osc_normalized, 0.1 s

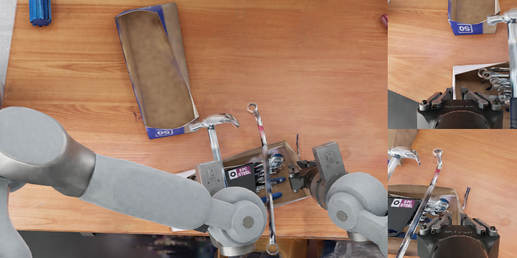R 461 -212 40, 47 18 -87, 37 -93 0, 16. L 379 37 42, 29 36 -89, 30 -91 -27, 15. Camera 113 -12 1240, 33 1 -94, 3 -100 0

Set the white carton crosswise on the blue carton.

[0.009, -0.001, 0.020, 0.000, 0.000, 0.000, 0.80, 0.001, 0.000, 0.021, 0.000, 0.000, 0.000, 0.82]
